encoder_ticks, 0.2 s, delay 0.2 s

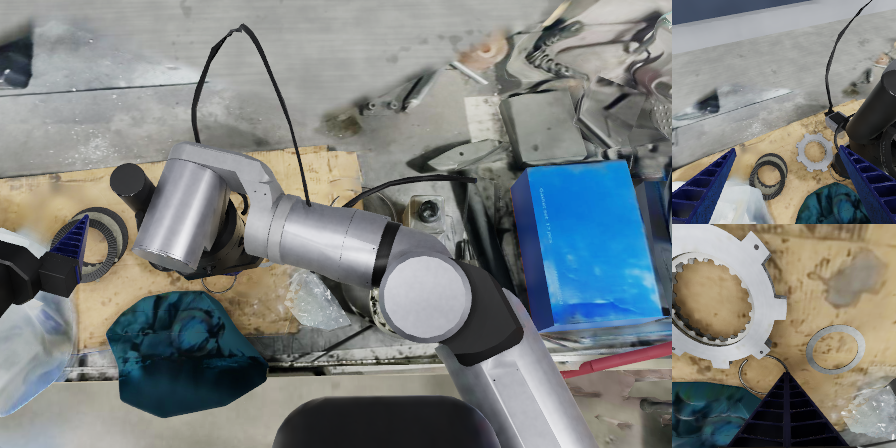R joints -111 -1 80 -49 -101 84 -27, 335 148 20, 3 0 -100, 18 -98 0, 2. L joints 66 79 102 -139 108 50 73, 347 310 291, 80 -24 -56, -28 -96 1, 103. Camera 145 6 944, 27 -1 -96, -2 -100 0
783,2036,2953,1487,904,3004,1737,2,2804,2947,3206,465,3278,2616,2876,103

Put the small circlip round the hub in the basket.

788,1857,2936,1229,892,3020,1748,0,2804,2947,3206,465,3278,2616,2876,103
